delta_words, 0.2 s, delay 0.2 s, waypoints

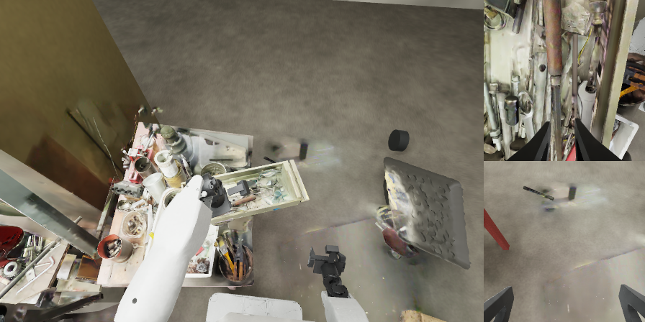R 330 1039 182, 10 59 80, 99 -4 -9, 89. L -67 761 280, 17 98 14, 32 7 -94, 20. Base. Head 6 59. Camera 1059, 0 86 51, 100 1 0

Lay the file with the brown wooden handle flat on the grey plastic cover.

R right 0 tipaway 0 L left 5 down 13 away 10 ccw 1 close 1 B500500499
